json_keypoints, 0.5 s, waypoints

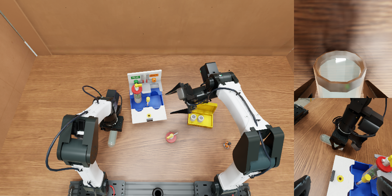R 310 -42 251, -11 90 -42, 93 24 27, 76. L 272 223 20, -10 1 -99, -8 -100 -1, 53. Camera -18 47 923, 46 1 -89, 1 -100 -1
{"right": {"points": [323.4, -150.4, 300.9, 265.5, -53.8, 237.5, 354.9, -30.8, 263.6]}, "left": {"points": [284.3, 220.9, 139.9, 269.4, 186.0, 20.3, 275.0, 259.0, 20.7]}}

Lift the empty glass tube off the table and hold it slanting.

{"right": {"points": [299.1, -191.0, 277.3, 264.7, -94.6, 201.0, 351.2, -94.3, 212.1]}, "left": {"points": [284.2, 220.9, 141.6, 270.4, 198.2, 22.1, 274.2, 246.5, 22.3]}}
